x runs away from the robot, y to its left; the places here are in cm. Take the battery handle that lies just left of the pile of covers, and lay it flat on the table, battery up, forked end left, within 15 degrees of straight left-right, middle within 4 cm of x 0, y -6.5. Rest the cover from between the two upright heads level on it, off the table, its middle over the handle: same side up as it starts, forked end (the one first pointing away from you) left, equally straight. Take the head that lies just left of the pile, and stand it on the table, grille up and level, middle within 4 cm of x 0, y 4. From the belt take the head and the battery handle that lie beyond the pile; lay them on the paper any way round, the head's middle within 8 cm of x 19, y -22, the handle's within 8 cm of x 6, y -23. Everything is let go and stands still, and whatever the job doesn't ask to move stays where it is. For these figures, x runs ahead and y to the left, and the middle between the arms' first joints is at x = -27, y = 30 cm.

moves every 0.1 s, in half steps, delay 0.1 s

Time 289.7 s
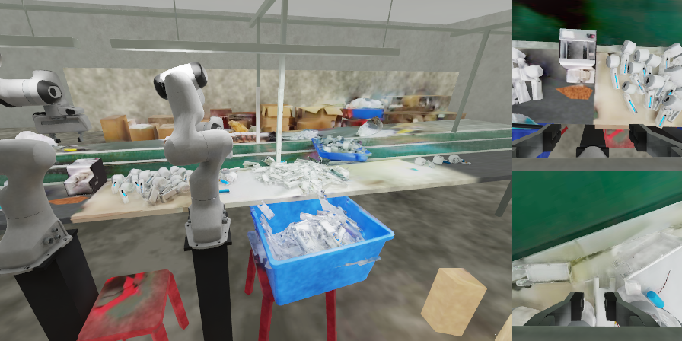C522 R440623581497599483599500487022e424499498 L289564498502600501597498523078e310480384

hold
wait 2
R500514498
R501526496
R499542496
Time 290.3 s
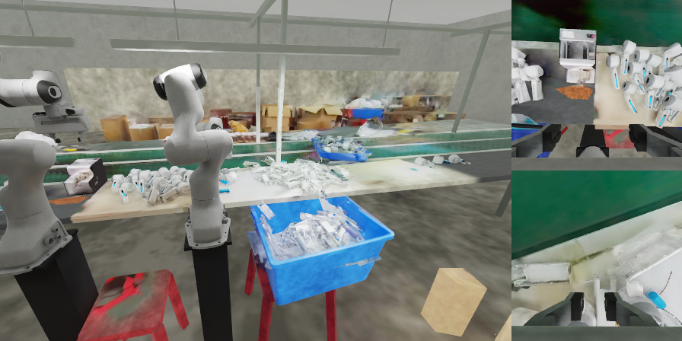C522 R439625580498598482599500488022e423500499 L289564498502600501597498523078e310480384

R499544496
R499532498
R500524498
R498518500
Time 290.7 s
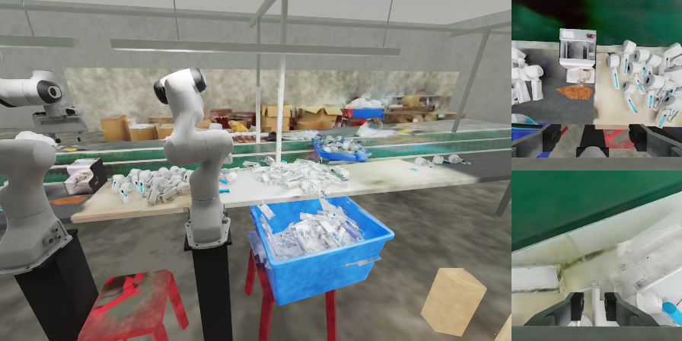C522 R439633579499598482599499488022e422504502 L289564498502600501597498523078e310480384

R499522498
R499520498
R498512500
R500510500
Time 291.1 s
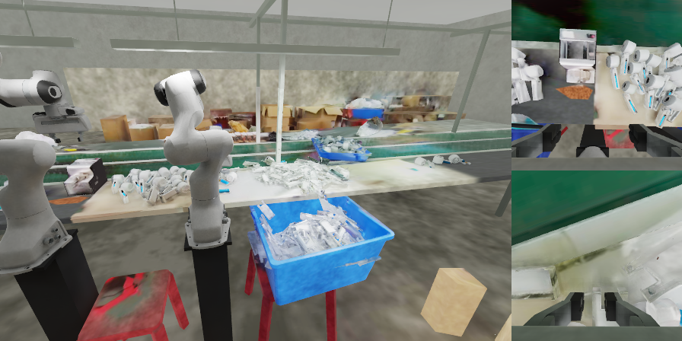C522 R439636579499598482599499488022e421506503 L289564498502600501597498523078e310480384

R500512500
R500518500
R500514500
R500506502501502502495
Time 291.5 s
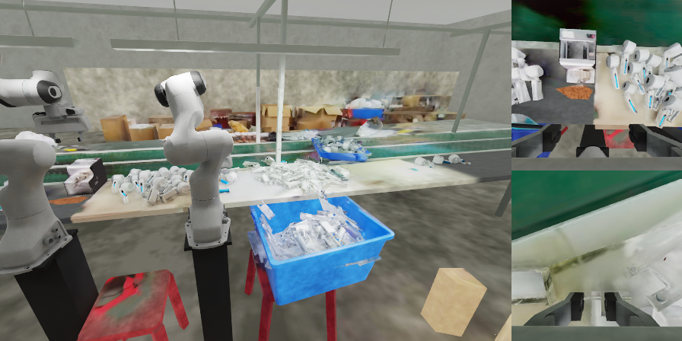C522 R439639578499598482599499488022e421507504 L289564498502600501597498523078e310480384

R500498502501502502495
R498498500500500502491
R498500500500500500493
R498500500500500500495
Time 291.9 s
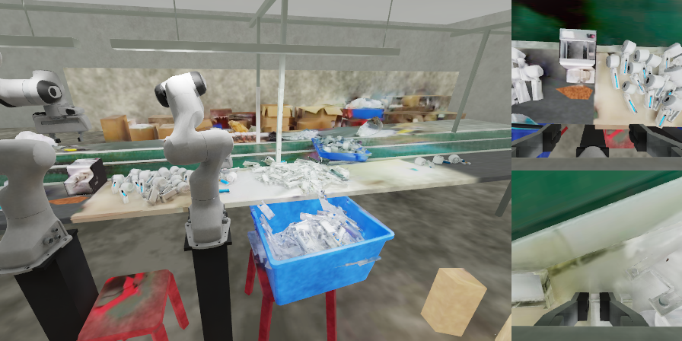C522 R439639578498598482599500487007e421507504 L289564498502600501597498523078e310480384

R500500500500500500496
hold
hold
R500500500500500500505
